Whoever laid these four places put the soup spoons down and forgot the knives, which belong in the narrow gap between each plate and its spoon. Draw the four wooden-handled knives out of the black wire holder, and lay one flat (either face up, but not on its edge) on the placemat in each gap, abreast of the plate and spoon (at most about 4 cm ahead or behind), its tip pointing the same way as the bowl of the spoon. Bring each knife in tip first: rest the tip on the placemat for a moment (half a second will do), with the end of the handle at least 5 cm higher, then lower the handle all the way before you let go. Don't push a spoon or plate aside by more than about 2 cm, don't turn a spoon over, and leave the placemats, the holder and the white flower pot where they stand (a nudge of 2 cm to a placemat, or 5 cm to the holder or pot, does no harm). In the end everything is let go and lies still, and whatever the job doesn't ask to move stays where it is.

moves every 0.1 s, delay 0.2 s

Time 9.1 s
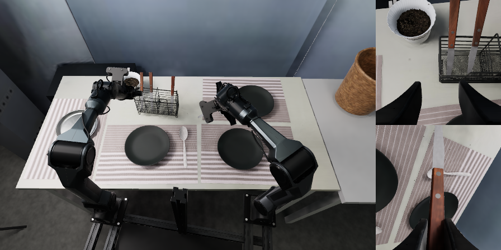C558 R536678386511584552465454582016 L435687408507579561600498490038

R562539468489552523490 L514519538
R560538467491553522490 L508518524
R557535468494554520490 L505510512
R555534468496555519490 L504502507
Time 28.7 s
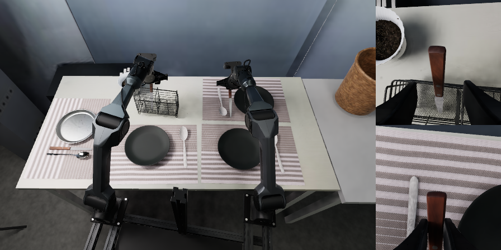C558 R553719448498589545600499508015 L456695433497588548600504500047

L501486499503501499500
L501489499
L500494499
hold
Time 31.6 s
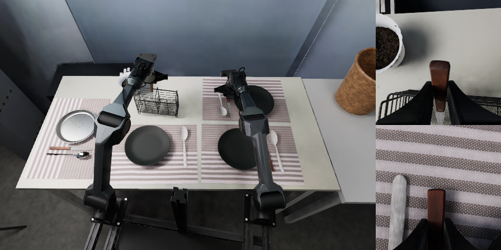C558 R553739452498593537600499509015 L456698437498586551600503499015

R499506503 L502430493513513493490
R499505502 L501426489516516491490
R499505502 L501426488518517490490
R499506502 L501442489515514492490
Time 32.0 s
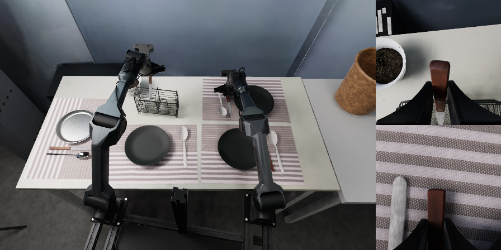C558 R552739453498593537600499509015 L456682438508581559599498489015

R499505502 L501457490512512494490
R499505502 L502474492508508496490
R499505502 L502485494505505498490
R499505502 L502491496503502498490
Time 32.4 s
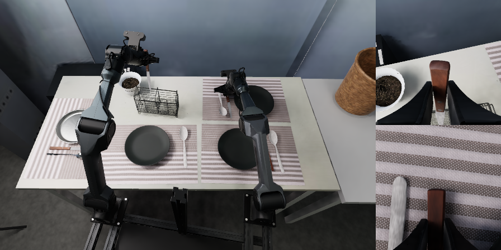C558 R552739453498593537600499509015 L455664436524569568596493474015

R499505502 L502493497
R499505502 L502493497
R499505502 L501493497
R499505502 L501493497
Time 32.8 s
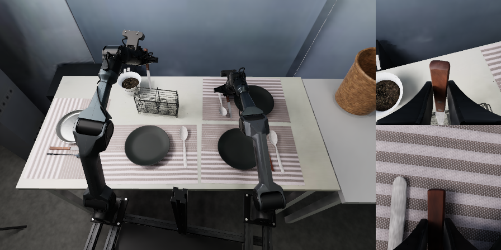C558 R552739453498593537600499509015 L456663436527567569595492471015

R499505502 L501494497
R499504501 L501496498
R499504501
R499505500
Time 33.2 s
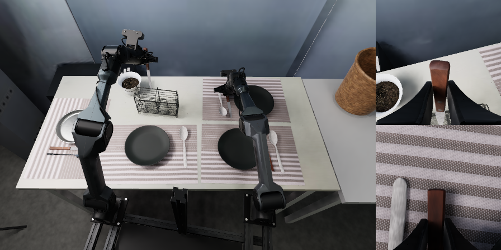C558 R552739453497592538600499509015 L456661435527566570595492471015

R499504500
R499504500
R499504500
R499504500
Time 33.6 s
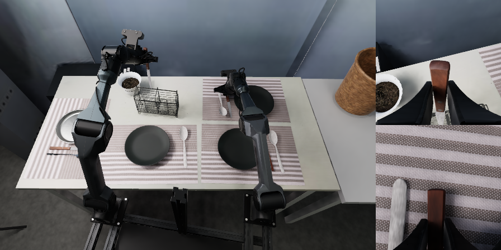C558 R552739453497592538600499509015 L456661435527566570595491471015

R499504500499501500514 L505499491500505506490
R499503500499501500512 L509498482500510511490
R499502500499500500508 L519503463500521522490
R500501498 L527509447499531531490
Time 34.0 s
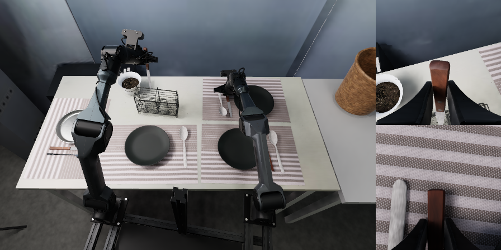C558 R552739454497592539600499509021 L456660434527566570595494469015

R501491497500501500500 L532523439497539537490
R501481496502501500500 L532534437495542538490
R501462494504501500500 L529545439494544538490
R501442493507500501500 L528552442494546537490
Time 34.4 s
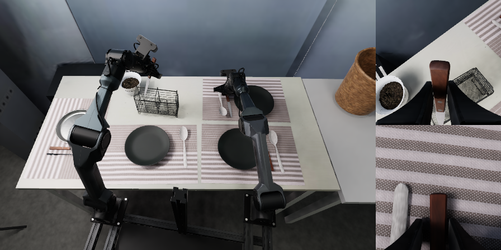C558 R552739454497592540600500509025 L465662419528575560576521438015

R502426484509500501526 L526554444494548534490
R503416476511500501526 L526554445494549532490
R505423469509500501539 L524553445495550530490
R505432466507500501528 L523552445495551529490
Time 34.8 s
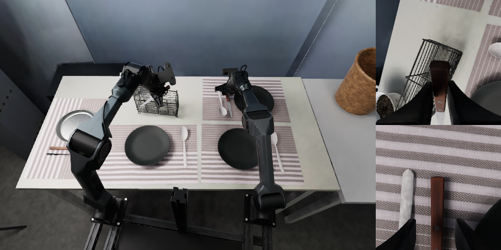C558 R553729448497591541600500509044 L475678400524588540523535409015

R504449475505500500516 L521550446495552527490
R502461484505500500505 L520549446495553525490
R501471494504500500500 L518549446495554524490
R500477499504500501500 L517550446494554523490
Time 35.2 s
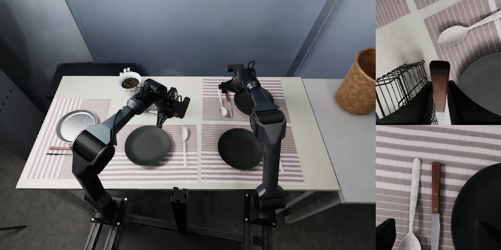C558 R554714437496590544600500509079 L484693383516596524459529413015

R500478501504500500500 L515552451493550521490
R500479501504500500500 L512554456492546519490
R500478502504500500500 L506553469493532515490
R500478502504500501500 L501550480494521511490
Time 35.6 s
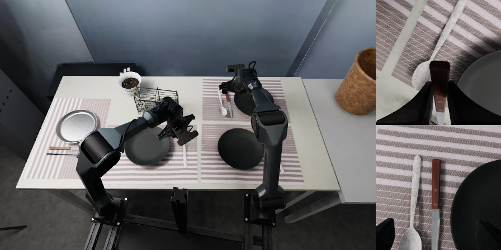C558 R554713436496590544600500509080 L492707366506599511413511452015

R500481502504500500500 L499540489496510507490
R500487502 L497532494497505505490
R500493501 L498523495498502504490
R500497501 L497519495499502504490
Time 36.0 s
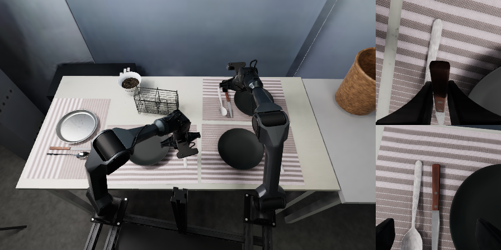C558 R554708436496589546600500509080 L494721360500600505404501472015

L496516494498501504490
L495515494497501505490
L495513494497501505490
L495513494497501505490
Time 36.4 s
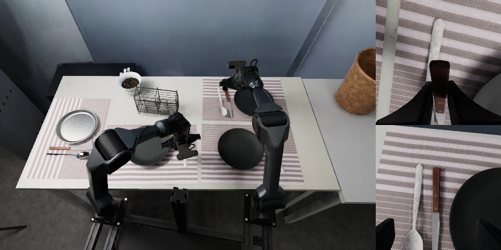C558 R554707437496588547600500509080 L494723360500600507404502473015

L495513494497501505490
L495513493497501505490
L495510494497500504490
L496507496498500503490
L496505498
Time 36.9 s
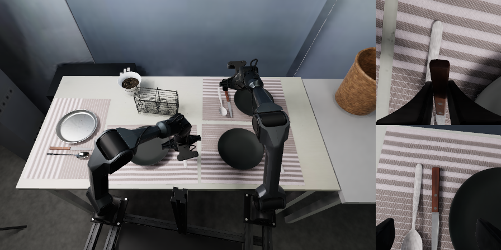C558 R554707437496588547600499509080 L494725359499600506403500474015

L497503498
L498501498
L498500499
hold
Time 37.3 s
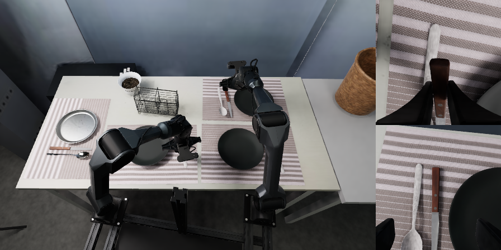C558 R554707437496588547600499509080 L494726359497600505403499475015

hold
L499500499
L498501499501500501490
L497505497504502501490
L496509497506504501490
L497511498509505500490
L497511498510506499490
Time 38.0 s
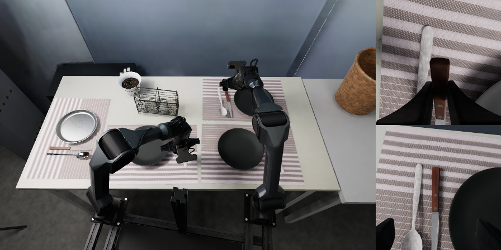C558 R554707437496588547600499509080 L492728358495600506403496476015

L497512499512507499490
L496513499513508499490
L497513501512508498490
L499511501511507497490
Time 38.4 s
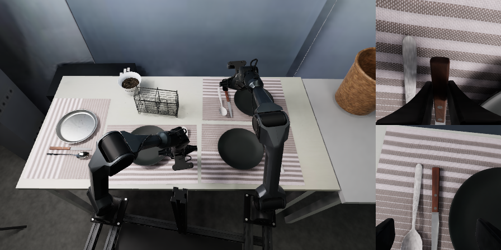C558 R554707437496588547600499509080 L489734356492598515402495483015

L502507502509506496490
L505504503507504496490
L505502503504503497490
L504502502502503498490
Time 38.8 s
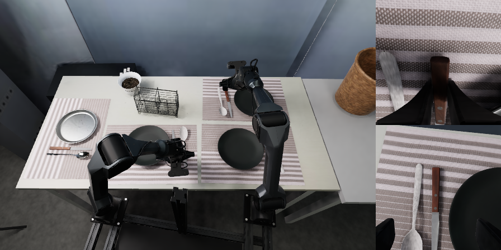C558 R554707437496588547600499509080 L486738355493597525401496489015

L505502501501502498514
L504502501501502498512
L505496501501502498508
L506490501501502498500
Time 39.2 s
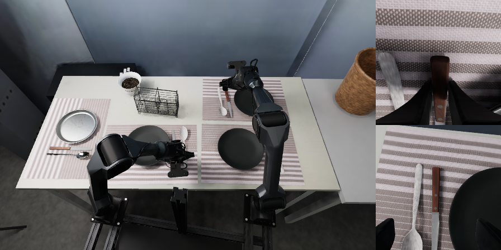C558 R554707437496588547600499509080 L486738355493596528401496489021

L506471501501502498500
L507453502501502497500
L507433502501502496527
L506422501502502496527
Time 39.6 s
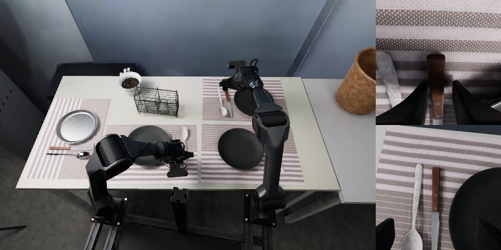C558 R554707437496588547600499509080 L485736355492596527401495489025

L503428499502502496540
L500438498501502497529
L501459499501502497515
L503473501502502497500
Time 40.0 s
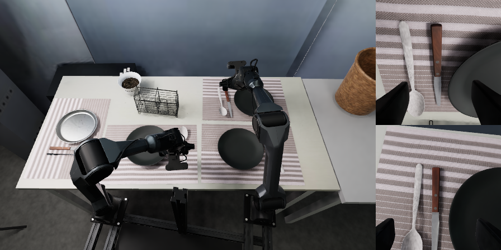C558 R554707437496588547600499509080 L486715354493596528401496490071

L505483502502501497500
L506486503502502496500
L507487504502502496500
L507487504503502496500
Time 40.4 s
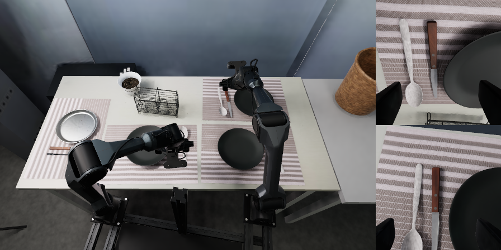C558 R554707437496588547600499509080 L484710353492596527401494490079

L507487504503501495500
L507488504503501495500
L506490503502501496500
L505493503501501497500
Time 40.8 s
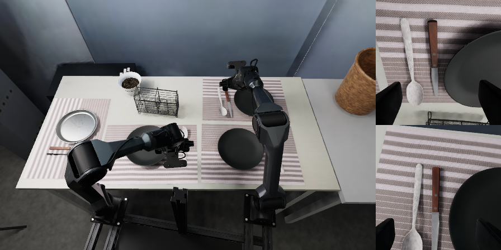C558 R554707437496588547600499509080 L485709353493596527401495490079

L503497502
L502499501
hold
hold
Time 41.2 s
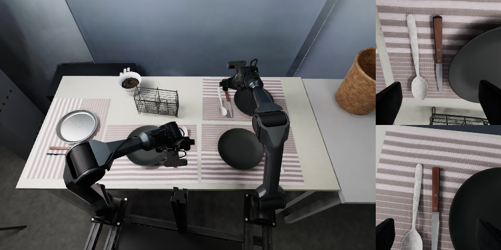C558 R554707437496588547600499509080 L486707354495596528400498491079

hold
hold
hold
hold
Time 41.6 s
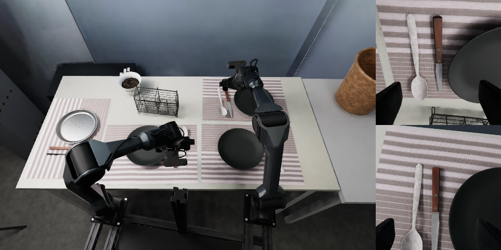C558 R554707437496588547600499509080 L486707354495596528400498491079

hold
hold
hold
hold
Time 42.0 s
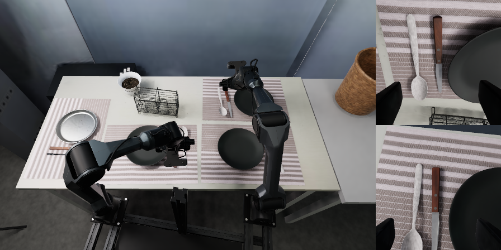C558 R554707437496588547600499509080 L486707354495596528400498491079

hold
hold
hold
hold
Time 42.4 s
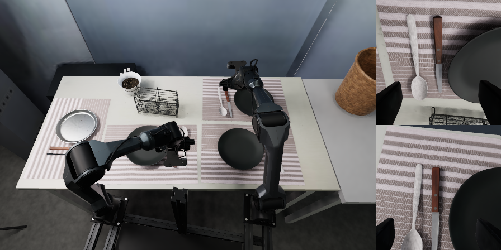C558 R554707437496588547600499509080 L486707354495596528400498491079

done
